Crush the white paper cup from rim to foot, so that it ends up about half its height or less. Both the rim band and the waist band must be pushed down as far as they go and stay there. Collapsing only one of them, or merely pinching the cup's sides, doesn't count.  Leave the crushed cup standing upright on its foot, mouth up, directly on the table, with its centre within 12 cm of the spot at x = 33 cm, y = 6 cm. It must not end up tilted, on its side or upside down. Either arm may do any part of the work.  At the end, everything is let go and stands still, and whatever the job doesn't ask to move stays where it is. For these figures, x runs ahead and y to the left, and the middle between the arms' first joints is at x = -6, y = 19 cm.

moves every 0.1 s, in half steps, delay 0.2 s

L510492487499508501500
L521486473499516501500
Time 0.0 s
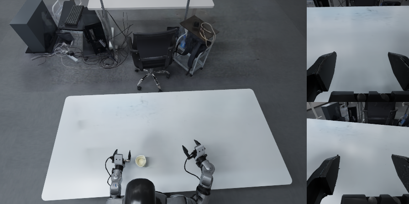C560 R563745314456528585589508544080e570745235 L461770308507532595600497493080e459761219

L538476453497530503500
L548472444496536501500
L537476460497528500500
L541480459497528500500
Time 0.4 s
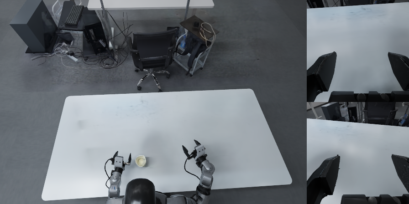C560 R563745314456528585589508544080e570745235 L466766301521534592598500478080e456758214

L545484449496532501500
L535490459496524501500
L540494463497524500500
L538500465497524500500
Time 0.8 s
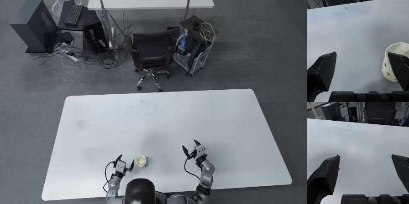C560 R563745314456528585589508544080e570745235 L472764294534536587593500464080e452756210

L541500459496526501500
L527496476499516501500e462478490
L527494482501514499500
L525494483501512496500
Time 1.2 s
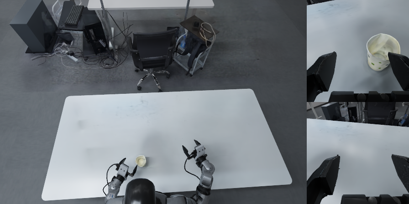C560 R563745314456528585589508544080e570745235 L477765289543540581588501452080e448753207

L524498482501512499500
L520504483500512500500
L517504486500510500500
L514506489499510501500
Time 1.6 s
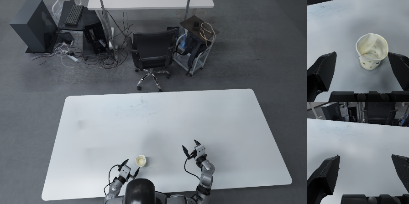C560 R563745314456528585589508544080e570745235 L482765286550538578585499447080e445750207

L511510489497508503500
L510512487497508503500
L507510490
L503506494
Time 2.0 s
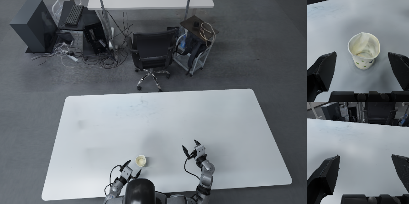C560 R563745314456528585589508544080e570745235 L484765284554538575581500442080e444750206

L500504497e489494503
L497504497e489494503
L497504497
hold
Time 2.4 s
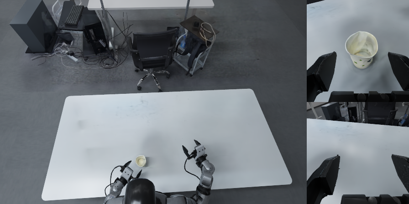C560 R563745314456528585589508544080e570745235 L484766284554539575581501441080e443749206

hold
hold
hold
hold
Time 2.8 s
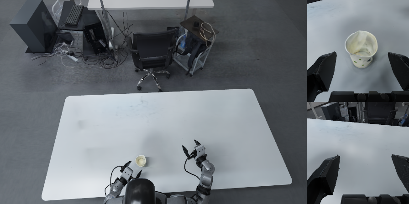C560 R563745314456528585589508544080e570745235 L485766284554539575581500441080e443749207

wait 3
L508512511
L516524521
L525532528
L528534531
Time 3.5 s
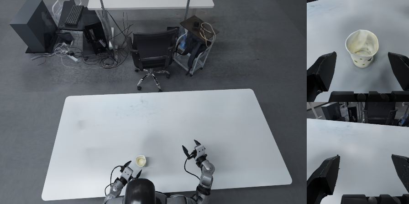C560 R563745314456528585589508544080e570745235 L485768285554539575581500441080e443750208

L532526535
L534520537
L531516534
L530512530
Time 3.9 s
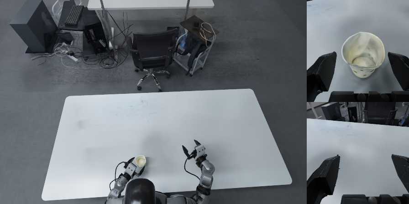C560 R563745314456528585589508544080e570745235 L490771292554538575581500442080e446755215

L521510521
L517506514
L510502507499502501494
L507498504500502500494
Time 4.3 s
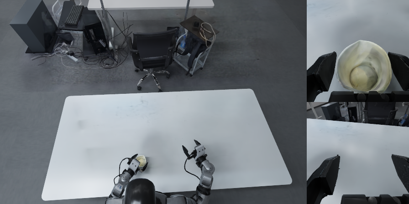C560 R563745314456528585589508544080e570745235 L494773296554539574581499441079e448758221

L506498503500502500488
L506496503501500499488
L506496503501500499488
L504496501501500499488
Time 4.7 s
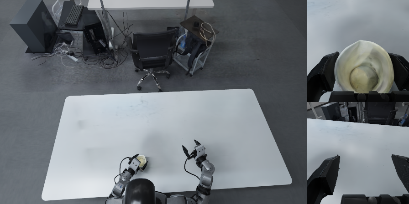C560 R563745314456528585589508544080e570745235 L494773297554540574581499441066e449759222

L504498501500502500494
L501498501500502500494
L510472510500502500494
L516448518500502500504
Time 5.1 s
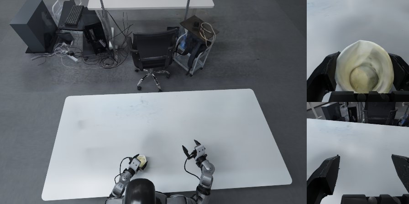C560 R563745314456528585589508544080e570745235 L494773297554540574581499441066e449759224

L511454514
L503484503
L497502497
hold
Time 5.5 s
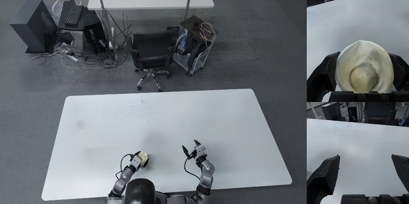C560 R563745314456528585589508544080e570745235 L496767299555539574580500440066e451760229

hold
hold
hold
hold
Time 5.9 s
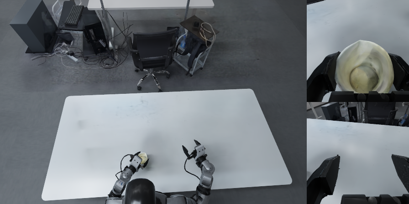C560 R563745314456528585589508544080e570745235 L496767299555540574580500440066e451760229

L518498524500502500500
L537498548500506500500
L541504547499506501500
L541514544496506501500
